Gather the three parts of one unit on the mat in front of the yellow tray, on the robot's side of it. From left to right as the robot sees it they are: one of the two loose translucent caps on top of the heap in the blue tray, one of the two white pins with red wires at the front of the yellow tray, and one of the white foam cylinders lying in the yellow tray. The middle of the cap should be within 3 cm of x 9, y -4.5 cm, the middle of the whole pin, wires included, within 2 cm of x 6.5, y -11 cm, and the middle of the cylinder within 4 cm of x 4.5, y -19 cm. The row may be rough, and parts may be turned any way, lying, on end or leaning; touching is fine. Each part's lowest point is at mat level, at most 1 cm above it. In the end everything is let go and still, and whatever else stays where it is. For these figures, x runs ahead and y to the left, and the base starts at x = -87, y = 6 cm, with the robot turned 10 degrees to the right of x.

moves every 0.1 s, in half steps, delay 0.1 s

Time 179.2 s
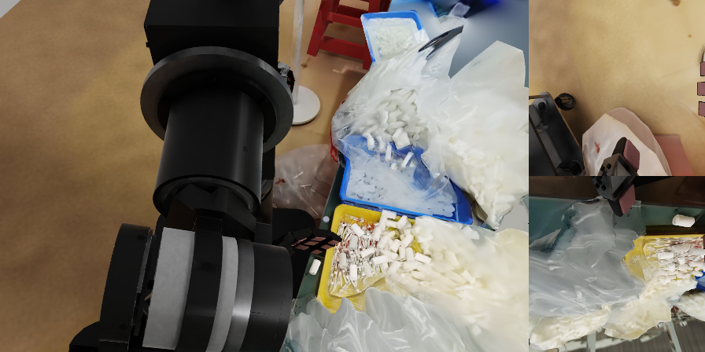C555 R517767352519593531594473522117e429689264 L510837590564561453530424443117e478704543 E500556

Le502506490
Le502506490
Le502506490
B496502496
B492504492
B487505488
B483507487
B481508485
B480509484
B480509483
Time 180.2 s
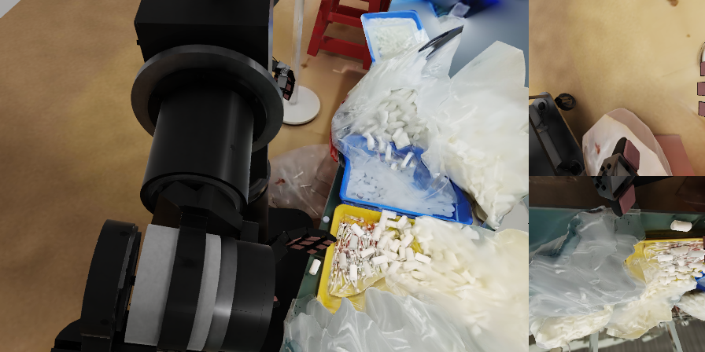C555 R513767352520593531594473520117e424689266 L510837591563561452529424442117e477704544 E500556

B480509483
B480509483
B479509483
B479509482
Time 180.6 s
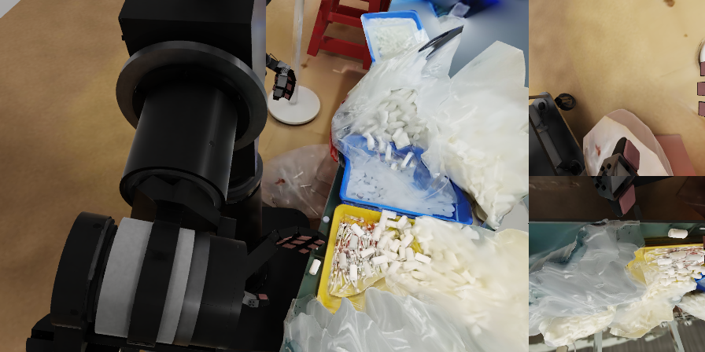C555 R508767353520593530595473518117e416689269 L510837591562561450528424442117e476704546 E500556

B479509482
B479509482
B479509483
B480509483
